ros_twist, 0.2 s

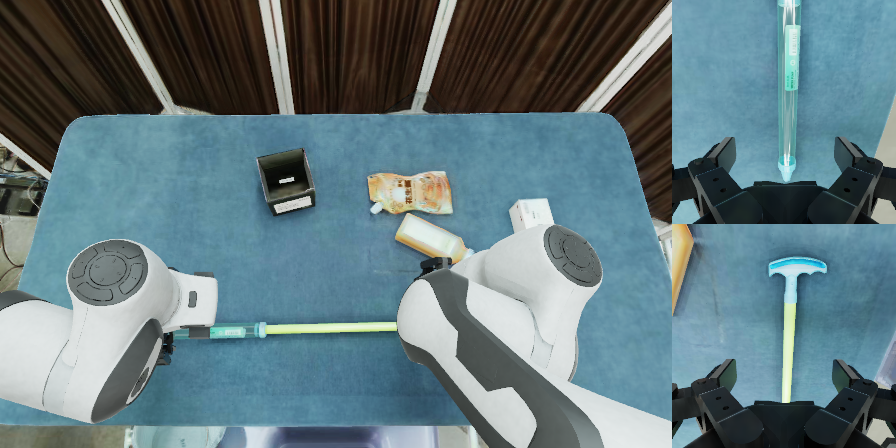R 367 -143 139, -2 27 -96, -99 -13 -2, 85. L 319 279 136, 0 18 -98, -99 -11 -2, 85. Camera 230 -7 838, 38 3 -93, 8 -100 0

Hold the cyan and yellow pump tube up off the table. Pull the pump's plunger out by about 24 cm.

right_twist: {linear: {x: 0.000, y: -0.001, z: -0.007}, angular: {x: -0.01, y: 0.01, z: 0.00}}
right_gripper: {position: 0.085}
left_twist: {linear: {x: 0.000, y: 0.002, z: -0.008}, angular: {x: 0.01, y: 0.01, z: 0.01}}
left_gripper: {position: 0.085}
